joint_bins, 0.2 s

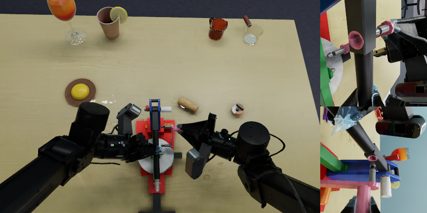R joints 16 105 43 47 -45 -83, 391 -67 109, 46 87 -19, 39 0 92, 13. L joints -25 104 66 -11 49 -41, 333 -3 109, 6 -86 -50, -8 -51 86, 15. Camera 158 -11 746, 42 0 -91, -1 -100 0

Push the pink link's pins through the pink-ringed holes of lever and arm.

130 129 130 129 130 129 0 128 128 128 128 128 128 0
